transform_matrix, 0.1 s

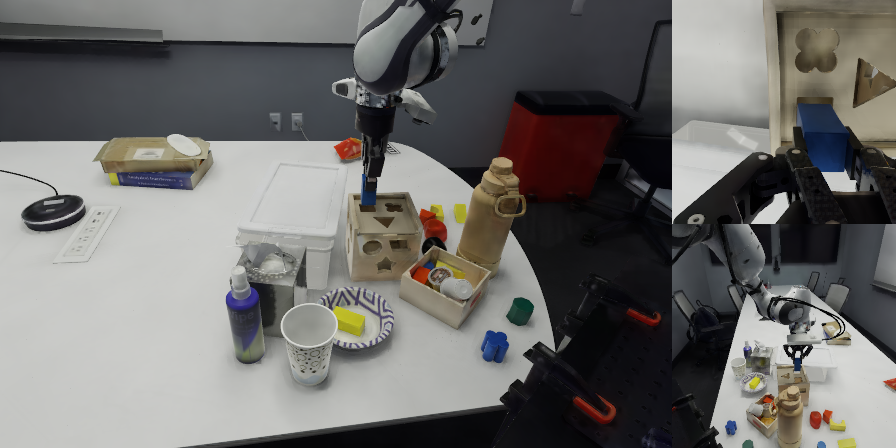R 642 -66 191, -1 1 -100, -76 65 1, 30. Camera 166 518 592, 58 -59 -56, -70 -71 3
matrix: -0.646 -0.764 -0.009 0.642 -0.764 0.646 0.005 -0.066 0.002 0.010 -1.000 0.191; gripper: 0.030

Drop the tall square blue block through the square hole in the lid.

matrix: -0.643 -0.766 -0.008 0.641 -0.766 0.643 0.006 -0.064 0.001 0.010 -1.000 0.189; gripper: 0.000
